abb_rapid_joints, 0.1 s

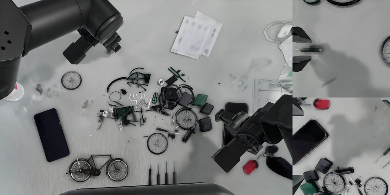R joints -115 -63 168 -140 13 32 38, 210 -280 89, 0 0 -100, 72 69 0, 106. L joints -80 8 -117 -50 -89 -49 5, 510 80 31, 12 -13 -98, 74 67 0, 27. Camera 153 4 854, 21 -4 -98, -1 -100 4
T_ROB_R: MoveAbsJ [-114.8,-63.4,167.6,-140.2,12.7,31.9,37.5], vmax, fine, tool0;
T_ROB_R: g_MoveTo 106.3;
T_ROB_L: MoveAbsJ [-80.0,8.4,-117.3,-50.0,-89.3,-49.1,5.5], vmax, fine, tool0;
T_ROB_L: g_MoveTo 27.4;

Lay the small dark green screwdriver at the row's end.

T_ROB_L: MoveAbsJ [-78.9,8.2,-117.4,-48.9,-89.4,-48.4,5.3], vmax, fine, tool0;
T_ROB_L: g_MoveTo 27.5;
